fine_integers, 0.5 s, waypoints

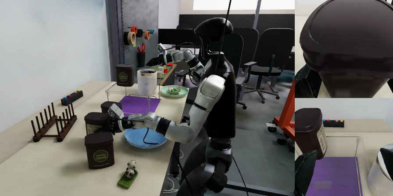R 372 -242 248, 96 9 -26, 9 -100 -1, 85. L 425 233 72, 95 17 -26, 17 -98 0, 65. Camera -10 859 506, 31 -87 -38, -94 -34 0
37189,-24162,24821,-24423,-992,-18796,8470,42506,23329,7189,-24053,-2101,-18372,6517

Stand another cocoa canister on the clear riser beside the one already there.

37186,-24165,24837,-24421,-1002,-18769,8524,42423,17160,19715,-24898,-1006,-18757,2345
